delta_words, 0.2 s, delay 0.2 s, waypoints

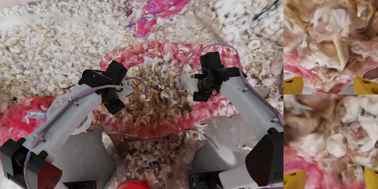R 255 656 266, 1 97 23, 9 -23 97, 64. L -120 633 197, -1 99 10, 58 9 -81, 53. Camera 789, 0 94 34, 100 0 0

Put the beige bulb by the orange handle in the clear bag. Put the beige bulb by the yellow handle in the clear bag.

R down 1 away 1 tipaway 0 close 1 L right 38 down 8 away 17 tipaway 2 ccw 1 tipright 1 close 1
